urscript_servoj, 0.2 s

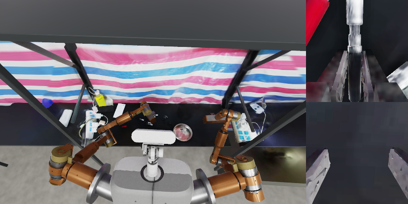R joints 150 -83 -61 -107 -1 124 -19, 481 -423 118, 26 0 -97, 12 -99 3, 44. L joints 8 93 -44 -63 -36 89 -7, 536 54 17, 11 -14 -98, -81 -59 0, 9. Camera -132 -15 1280, 55 4 -83, 6 -100 0
servoj([2.6242, -1.4439, -1.0655, -1.8660, -0.0190, 2.1633, -0.3393]) # right
rq_move(120) # right
servoj([0.1356, 1.6290, -0.7601, -1.0988, -0.6242, 1.5588, -0.1209]) # left
rq_move(227) # left

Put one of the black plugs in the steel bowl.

rq_move(122) # right
servoj([0.1225, 1.6266, -0.7663, -1.1330, -0.6306, 1.5946, -0.1276]) # left
rq_move(246) # left
